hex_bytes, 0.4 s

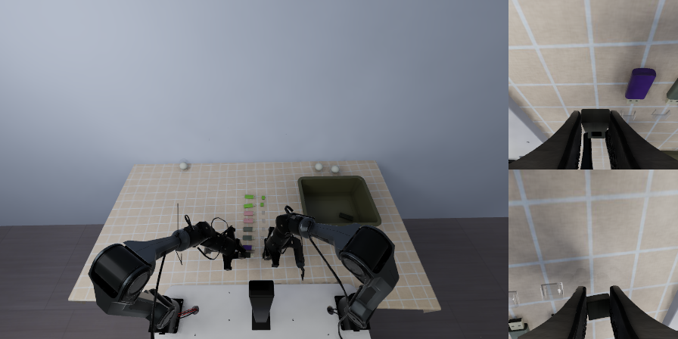R 43 832 247, -28 95 -16, 3 -16 -99, 19. L -54 813 245, 55 83 -4, 3 2 100, 18. Camera 866, -1 78 62, 100 1 0

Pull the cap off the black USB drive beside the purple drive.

7EC81183C7FC80A805FFF8757FE8A97D46FA806FFF
